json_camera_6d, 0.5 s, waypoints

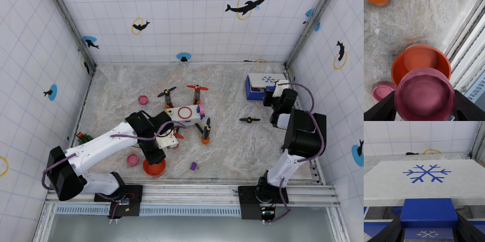R 438 -148 1039, 7 -63 77, 100 5 -4, 44. L -105 142 850, 9 53 84, 47 72 -51, 53. Camera 950, -2 -49 -87
{"right": {"position": [0.438, -0.148, 1.039], "rotation": [0.015, -0.773, -0.634, 0.998, 0.054, -0.042], "gripper": 0.044}, "left": {"position": [-0.105, 0.142, 0.850], "rotation": [0.878, -0.439, 0.188, 0.470, 0.723, -0.507], "gripper": 0.053}}

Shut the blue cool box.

{"right": {"position": [0.436, -0.120, 1.062], "rotation": [0.010, -0.809, -0.587, 0.999, 0.038, -0.036], "gripper": 0.042}, "left": {"position": [-0.119, 0.161, 0.871], "rotation": [0.871, -0.441, 0.215, 0.490, 0.749, -0.446], "gripper": 0.013}}
